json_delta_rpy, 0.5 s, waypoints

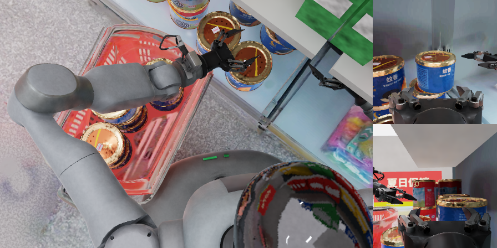R 444 -303 202, 73 67 13, 68 -74 0, 85. L 495 -114 202, 38 -88 -30, -92 -39 -1, 86. Camera 101 113 1327, 16 -2 -99, -11 -99 0

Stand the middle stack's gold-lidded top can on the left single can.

{"right": {"position": {"x": -56.1, "y": 207.5, "z": 5.8}, "rotation": {"roll": -0.9, "pitch": 1.3, "yaw": 9.9}, "grip": 0.87}, "left": {"position": {"x": -50.3, "y": 179.5, "z": 21.6}, "rotation": {"roll": 1.4, "pitch": 1.2, "yaw": 2.2}, "grip": 0.88}}
